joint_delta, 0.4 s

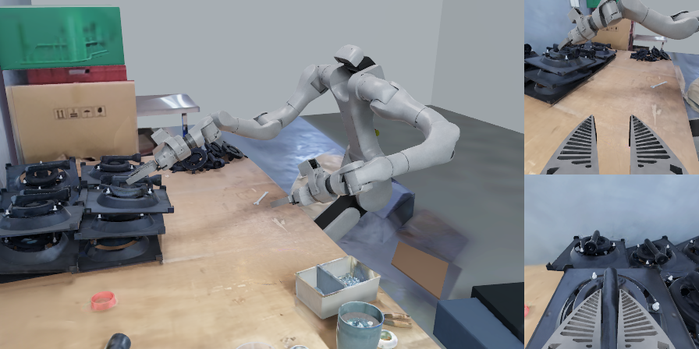R joints -28 -2 -27 -74 45 -42 -41, 837 -63 236, 88 1 -48, -5 -99 -10, 26. L joints 118 70 -40 -99 -47 2 -71, 396 296 229, 33 -80 -50, -93 -37 -1, 59. Camera 967 1688 871, -32 -88 -34, -94 34 0

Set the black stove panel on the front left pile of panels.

R498500501501501500499474 L500500500500500500500501
